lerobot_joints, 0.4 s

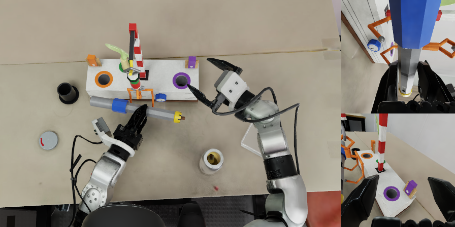R joints -42 -55 23 14 46 4 40, 397 -119 189, 63 76 -18, 78 -60 19, 70. L joints -7 6 -18 -25 -97 4 30, 327 13 128, 89 -44 -13, 13 -2 99, 26. Camera 79 -54 924, 29 0 -96, 1 -100 0
{"right_j1.pos": -42.1, "right_j2.pos": -55.2, "right_j3.pos": 22.7, "right_j4.pos": 14.1, "right_j5.pos": 45.7, "right_j6.pos": 4.3, "right_j7.pos": 40.4, "right_grip.pos": 82, "left_j1.pos": -6.9, "left_j2.pos": 5.6, "left_j3.pos": -18.1, "left_j4.pos": -25.4, "left_j5.pos": -96.9, "left_j6.pos": 4.3, "left_j7.pos": 29.6, "left_grip.pos": 30}

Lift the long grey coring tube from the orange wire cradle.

{"right_j1.pos": -42.1, "right_j2.pos": -55.2, "right_j3.pos": 22.7, "right_j4.pos": 14.1, "right_j5.pos": 45.7, "right_j6.pos": 4.3, "right_j7.pos": 40.4, "right_grip.pos": 83, "left_j1.pos": -11.3, "left_j2.pos": 2.7, "left_j3.pos": -13.9, "left_j4.pos": -16.9, "left_j5.pos": -96.2, "left_j6.pos": 7.9, "left_j7.pos": 26.9, "left_grip.pos": 0}
